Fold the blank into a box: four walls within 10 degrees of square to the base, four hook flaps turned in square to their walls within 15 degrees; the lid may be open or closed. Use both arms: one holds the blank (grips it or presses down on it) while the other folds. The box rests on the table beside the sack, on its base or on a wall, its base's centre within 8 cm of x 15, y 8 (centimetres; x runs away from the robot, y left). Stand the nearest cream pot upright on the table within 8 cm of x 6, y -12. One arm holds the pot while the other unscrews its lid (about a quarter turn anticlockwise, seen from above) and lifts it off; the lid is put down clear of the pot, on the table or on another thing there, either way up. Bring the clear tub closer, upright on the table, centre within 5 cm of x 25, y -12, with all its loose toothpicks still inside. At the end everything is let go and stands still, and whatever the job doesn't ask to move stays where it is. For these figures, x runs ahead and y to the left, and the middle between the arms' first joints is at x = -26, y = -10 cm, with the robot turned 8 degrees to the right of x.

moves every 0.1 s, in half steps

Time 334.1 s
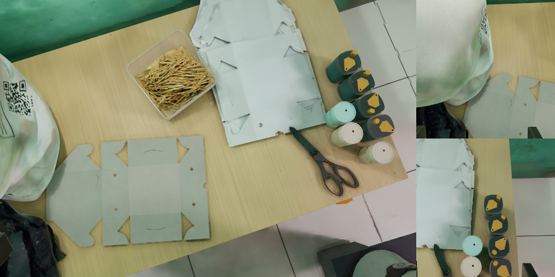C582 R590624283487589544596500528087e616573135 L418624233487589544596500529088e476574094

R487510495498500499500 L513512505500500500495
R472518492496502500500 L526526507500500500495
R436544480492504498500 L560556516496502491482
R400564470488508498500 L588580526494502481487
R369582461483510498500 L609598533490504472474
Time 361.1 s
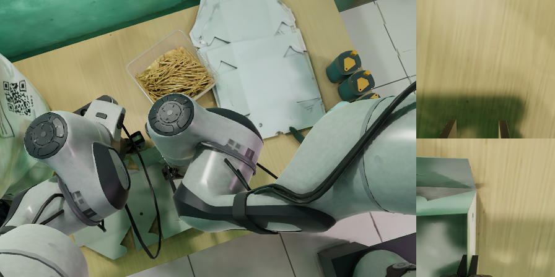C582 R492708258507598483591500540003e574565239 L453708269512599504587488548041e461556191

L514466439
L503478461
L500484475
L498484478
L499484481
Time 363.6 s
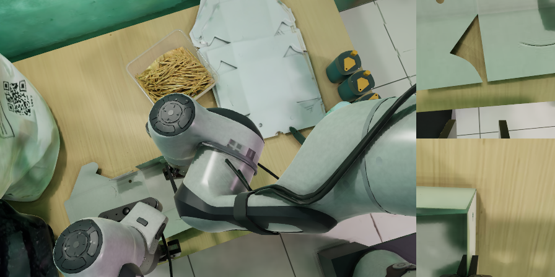C582 R492708258507598483592500540003e574565238 L475703210521596479594487531041e451546152

L498596517
L483586532494504503500
L474548559501502507500
L471512584511502508500
L470476604527500512500
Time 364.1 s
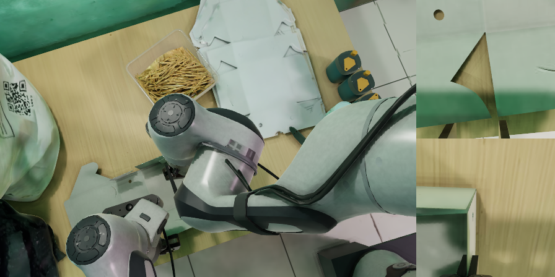C582 R492708258507598484592500540003e574565238 L472712214517597481595489529041e457547166

L466450613537502515500
L468448603530498511500
R502502496 L472450592520496504500
R500502496 L480466560510496498500
L487480543
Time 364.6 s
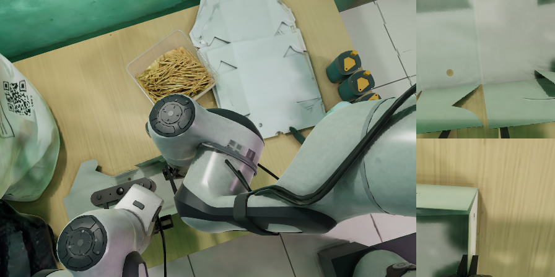C582 R492708258507598484592500540003e574565238 L468705227511599496595490528041e454546161

L491492529
L492496523
L493496521
L493496521
L492498519
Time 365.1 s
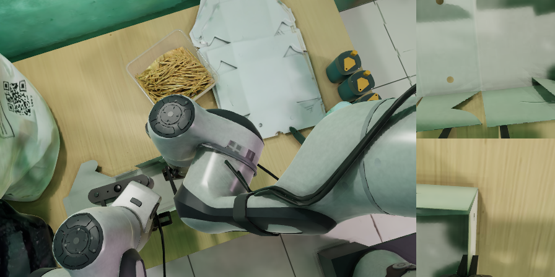C582 R492708258507598484592500540003e574565238 L467704229512599497595489529041e454546160

L495502513
L502500492
L510498472
L495496459492500494486
L476494451490494485486
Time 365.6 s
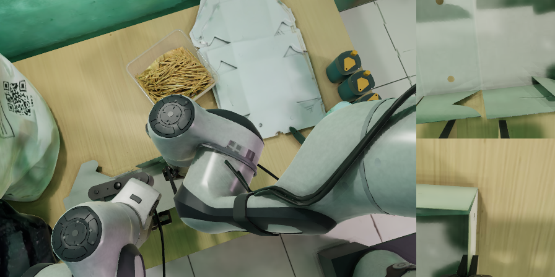C582 R492708258507598484592500540003e574565238 L467704228512599494595490529034e453546160

L435492448492484473461
L405488448494476461473
L406490460500476462475
L422492472505480469491
L457504509511488483500
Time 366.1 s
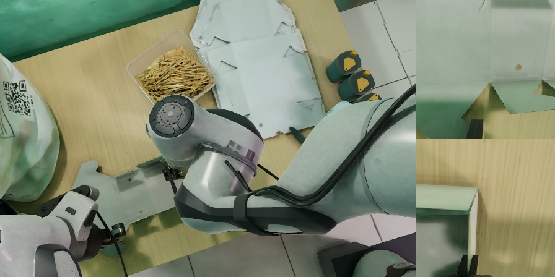C582 R492708258507598484592500540003e574565238 L448704220529595491589476539000e447546158

L482516538515494492500
L504528543518498500500
L511542535519498508500
L505542516511498510500
L497536501503500511500
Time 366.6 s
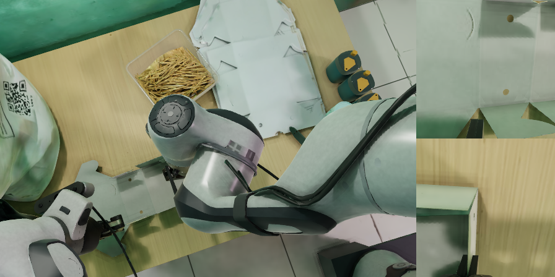C582 R492708258507598484592500540003e574565238 L449706227532595502588470538001e448547162

L492526494501498507500
L490516497
L491510500
L493510501
L495510497
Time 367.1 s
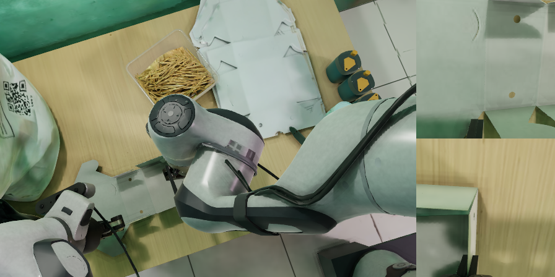C582 R492708258507598484592500540003e574565238 L448708227530595503588471538001e449547165

L498510495
L499508493
L499504493
L500502496
hold
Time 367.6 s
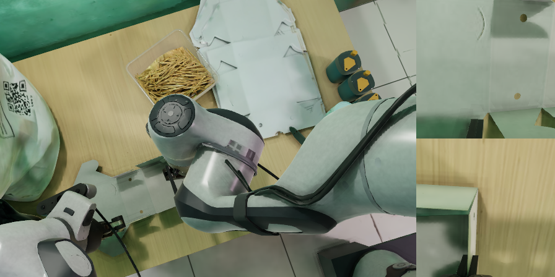C582 R492708258507598483592500540003e574565238 L448709226529596502588472538000e450547167

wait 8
L502496501
L502496501
L502496501
L502496501
L502496501
L505490503502502501500
L511484506504504502500
L520476506
L527470505
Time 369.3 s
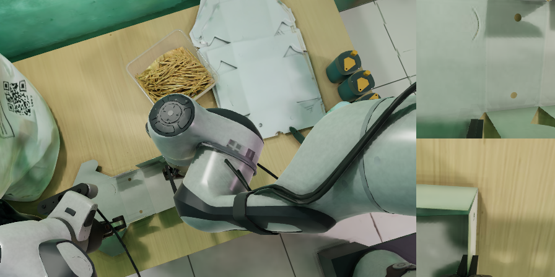C582 R492708258507598483592500540003e574565238 L449708227528596503589473536000e449547165

L533462506
L535454507
L539450512503498499500
L544448514
L550452517502498496500
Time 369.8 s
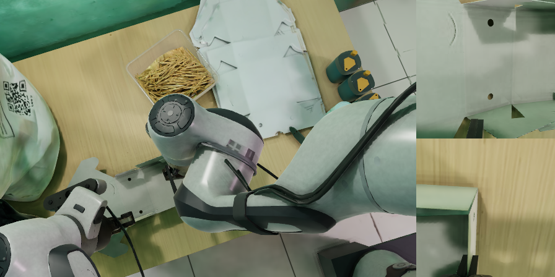C582 R492708258507598483592500540003e574565238 L455702230528596505589472535001e448546156

L552456518502498496500
L552466521503500499500
L553474523
L559484524502500501500
L563490531502498501500
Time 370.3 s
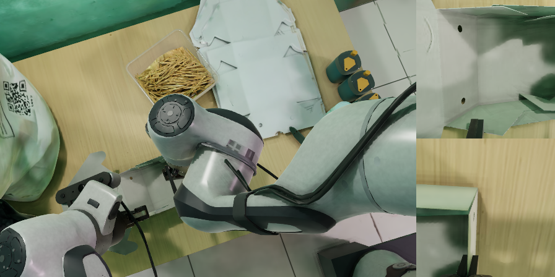C582 R492708258507598483592500540003e574565238 L463697234529595509589470533001e447546152

L564498533504498500500
L565504532
L560512527
L553520523
L546524520
